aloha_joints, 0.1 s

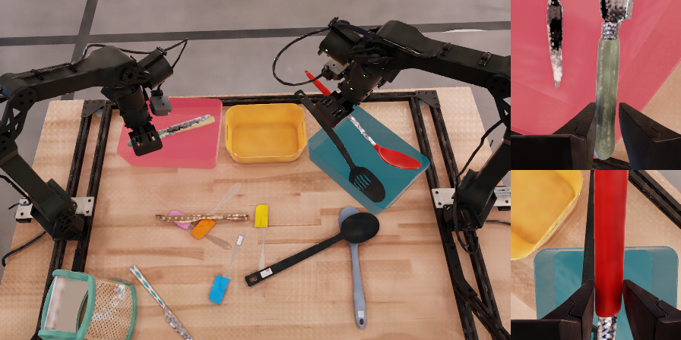R joints -38 98 83 -64 4 10, 231 -190 166, 18 12 -98, 66 -75 3, 18. L joints 48 96 67 -66 -2 25, 205 287 101, -3 7 -100, -92 -39 0, 15. Camera -291 3 902, 45 1 -90, -2 -100 -2
[0.844, 1.671, 1.171, -1.157, -0.043, 0.432, 0.18, -0.663, 1.712, 1.451, -1.109, 0.075, 0.166, 0.22]

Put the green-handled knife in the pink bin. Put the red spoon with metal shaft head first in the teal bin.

[0.888, 1.689, 1.192, -1.163, -0.049, 0.538, 0.09, -0.731, 1.758, 1.504, -1.097, 0.060, 0.217, 0.14]
